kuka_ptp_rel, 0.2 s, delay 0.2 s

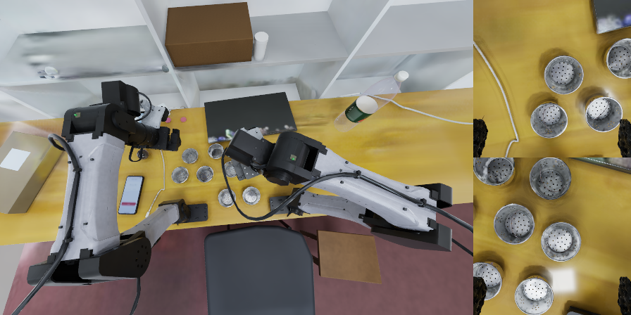R joints 61 67 70 -78 15 41, 145 -59 216, 35 10 -93, 29 -96 1, 94. L joints 2 71 75 -78 4 11, 239 229 224, 28 -6 -96, -18 -98 1, 94. Camera 0 0 700, 32 -1 -95, -9 -100 -2

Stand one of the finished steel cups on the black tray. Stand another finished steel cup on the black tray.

R: PTP_REL {A1 2.57, A2 1.52, A3 -0.12, A4 1.02, A5 0.07, A6 1.50}
L: PTP_REL {A1 -1.22, A2 -0.48, A3 -1.87, A4 0.69, A5 -0.15, A6 -0.17}
